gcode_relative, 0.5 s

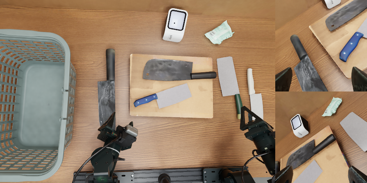R 280 -226 252, 85 7 -52, -28 -78 -56, 65. L 257 200 184, 81 -31 -49, -49 -82 -29, 69. Camera 296 205 851, 9 -9 -99, -1 -100 9

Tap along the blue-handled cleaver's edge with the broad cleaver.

T1 G91 G1 X82.9 Y42.7 Z-16.5 A7.6 B27.4 C-15.6 S63.4
T2 G91 G1 X39.8 Y-41.3 Z-27.9 A-2.8 B19.3 C-22.4 S68.6
